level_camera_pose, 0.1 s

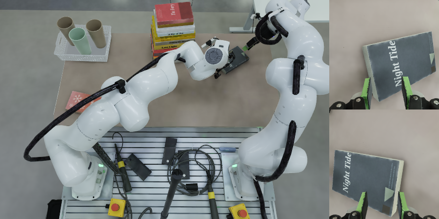R 457 1104 851, -54 84 -9, 65 49 58, 46. L 315 1102 754, 33 81 48, 78 -52 35, 45. Camera 1171, 0 92 40, 100 0 0
R614776463446584491565549558046 L579776439533581548578448535045

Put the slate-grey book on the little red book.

R614781463446584491565549558046 L579780439533581548578448535046
